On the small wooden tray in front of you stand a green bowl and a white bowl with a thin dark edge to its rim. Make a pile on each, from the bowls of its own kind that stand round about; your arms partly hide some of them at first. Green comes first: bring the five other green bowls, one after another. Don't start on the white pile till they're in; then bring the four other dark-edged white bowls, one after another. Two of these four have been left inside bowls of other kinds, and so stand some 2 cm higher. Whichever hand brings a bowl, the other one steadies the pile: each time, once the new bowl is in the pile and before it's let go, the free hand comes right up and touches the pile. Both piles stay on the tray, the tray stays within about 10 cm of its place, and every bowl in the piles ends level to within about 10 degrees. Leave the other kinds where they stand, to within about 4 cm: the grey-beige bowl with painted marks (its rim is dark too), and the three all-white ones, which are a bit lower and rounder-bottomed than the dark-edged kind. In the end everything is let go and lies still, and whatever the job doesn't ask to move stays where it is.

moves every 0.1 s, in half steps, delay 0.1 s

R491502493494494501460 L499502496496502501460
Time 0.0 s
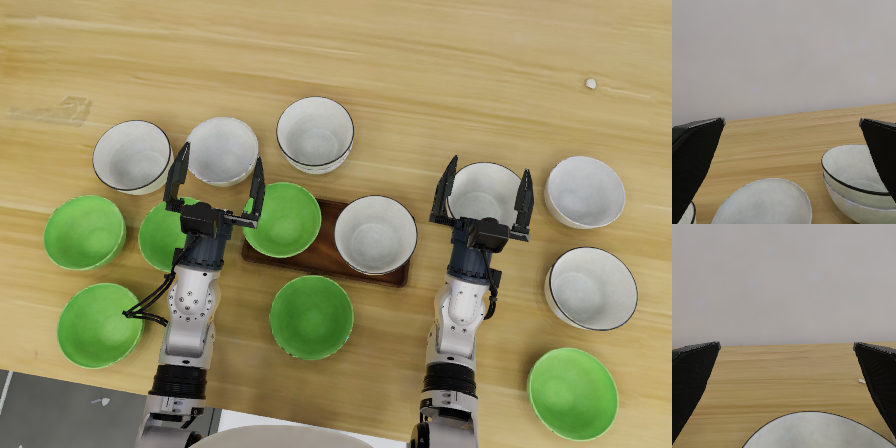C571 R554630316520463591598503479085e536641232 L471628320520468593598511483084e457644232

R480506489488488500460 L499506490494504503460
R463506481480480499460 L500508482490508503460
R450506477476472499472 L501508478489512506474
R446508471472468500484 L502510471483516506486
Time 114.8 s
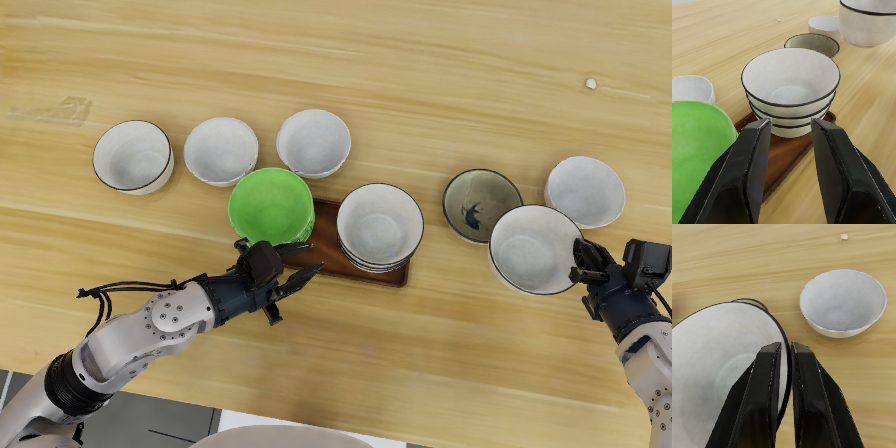C571 R579636293495552585598521493006e574614211 L500638289580536549552499415024e428628241

R444490516496486501495
R441494514496486503495
R436492517496484501495
R423482525498480502495
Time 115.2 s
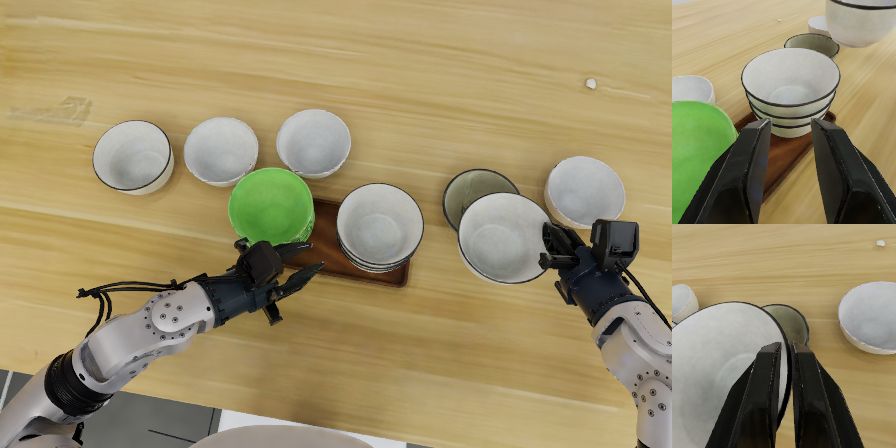C571 R568632297486552584598521503006e574614215 L500638289580536549552499415024e428628241

R444494516496484503495
R441502514496484503495
R434500519496484503495
R417494526499480504495
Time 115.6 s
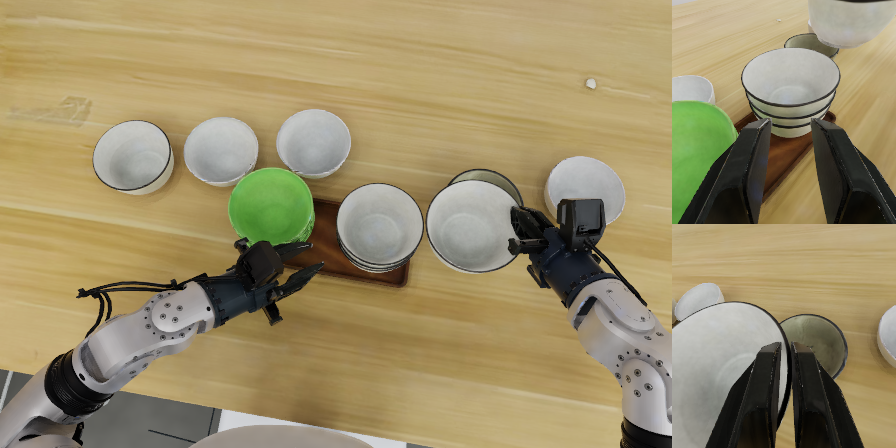C571 R558629301478552583597521513006e574614221 L500638289580536549552499415024e428628241

R439502514496484503495
R441510514496484501495
R440510516498484500495
R434506521500484502495
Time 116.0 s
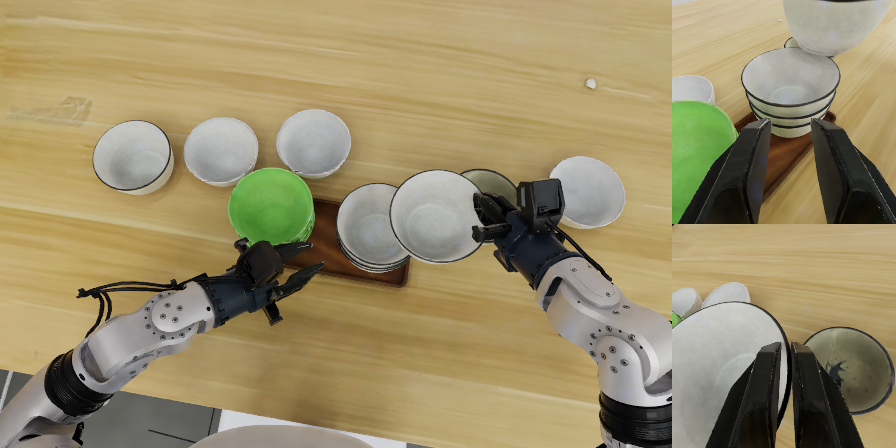C571 R546628305468551580595523523006e572615228 L500638289580536549552499415024e428628241

R456512514498490498495
R465516513498492498495
R471518512498492498495
R471516510500492500495
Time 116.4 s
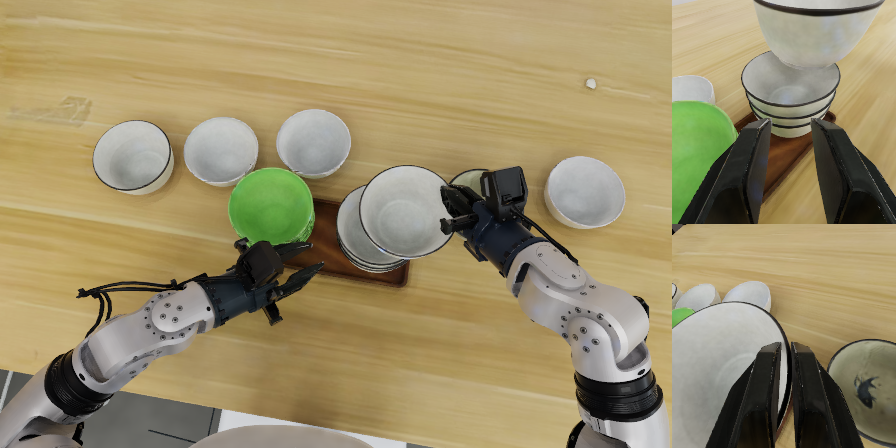C571 R538629307462551577592524530006e570616233 L500638289580536549552499415024e428628241

R475512510
R477508509502496500495
R479508509500496500495
R481506509500496500495
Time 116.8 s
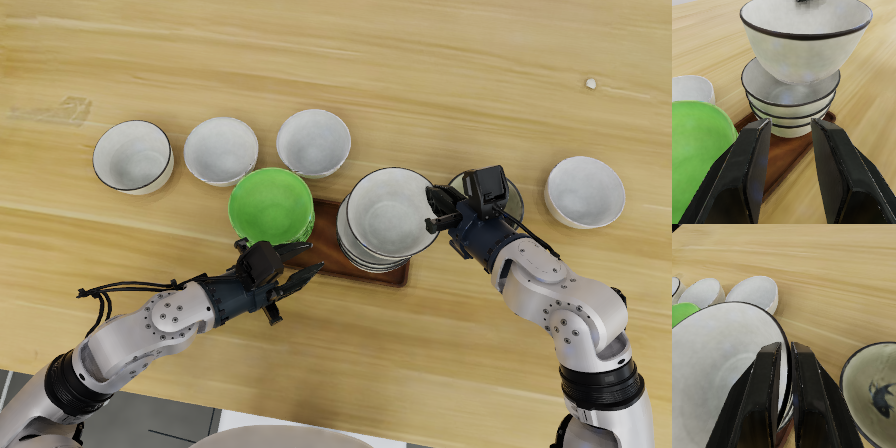C571 R534631308460552576592524532006e568618235 L500638289580536549552499415024e428628241

R479508509500494500495
R481506507
R487502506
R490500503
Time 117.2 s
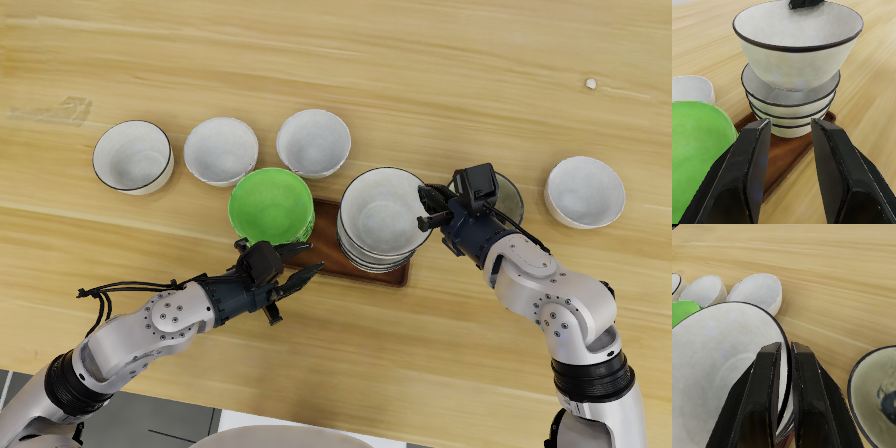C571 R532633309458552574591524534006e567618236 L500638289580536549552499415024e428628241

R493498505
R492498503
R492498503
R494498503
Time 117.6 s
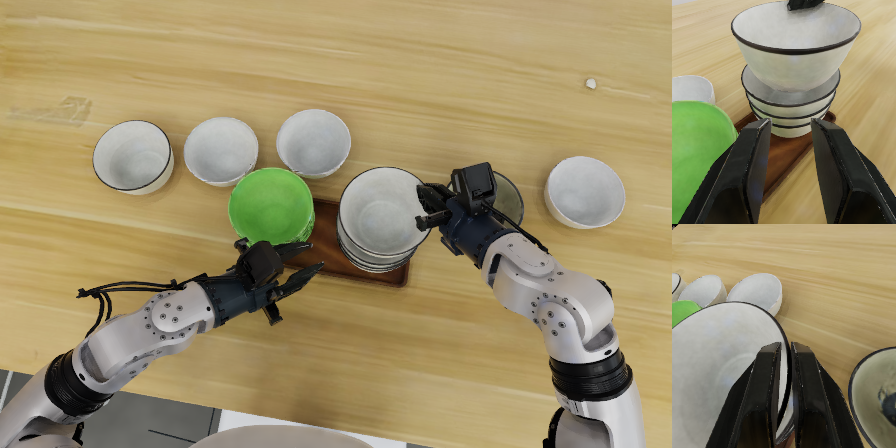C571 R532633309458552575591524534006e567618236 L500638289580536549552499415024e428628241

R496498503
hold
hold
hold
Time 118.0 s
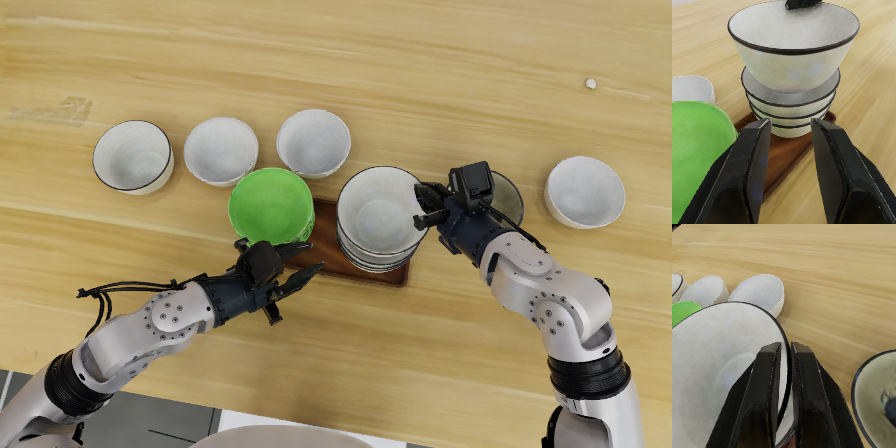C571 R531633310458552574591524535006e567618237 L500638289580536549552499415024e428628241

R496502501 L504506501
R496506501 L507510505498500502500
R496514501 L513518508497500505500
R498520500 L516524512495500509500
R498528498 L518532512493500511500
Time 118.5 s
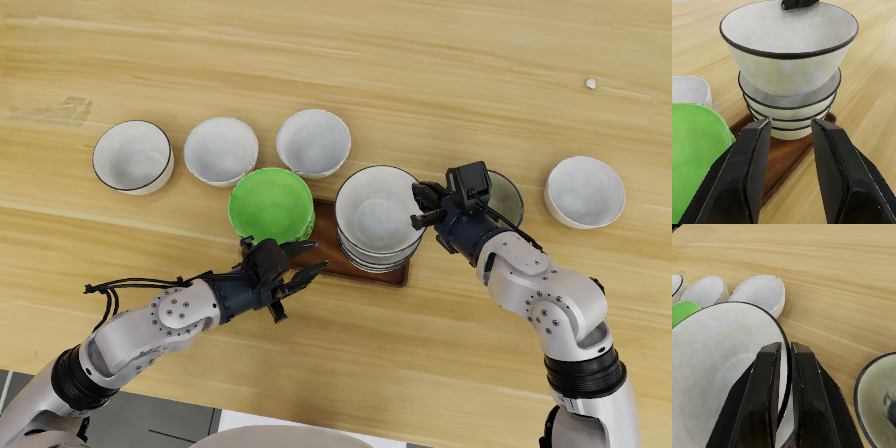C571 R531634310458551575591524535006e566619237 L502639290580537548552499414024e429629243

R500530498 L518532512491500511500
R502522498 L511526507493500509500
R502520498 L509522507495500509500
R502520498 L509518507495500507500
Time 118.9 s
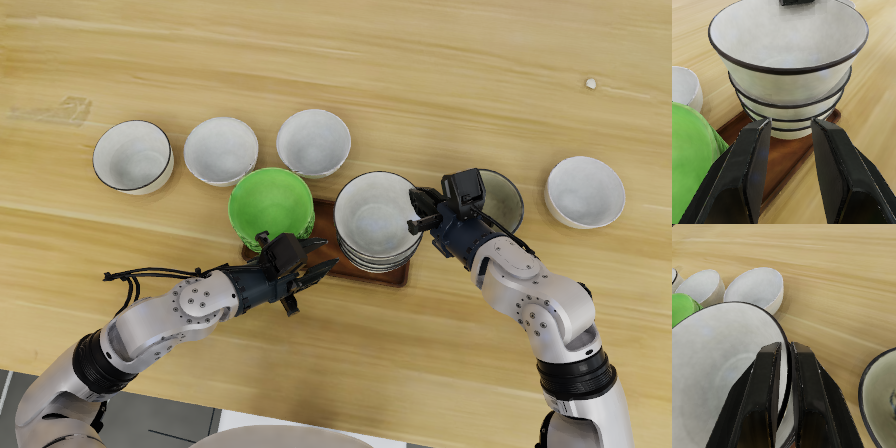C571 R530637310458551575591524535006e566621236 L504643292578543546551499414024e433630247

R502520498 L511514507497498506500
R502518498 L509512507495498507500
R500516498 L511508507495500507500
R500514498 L511506507
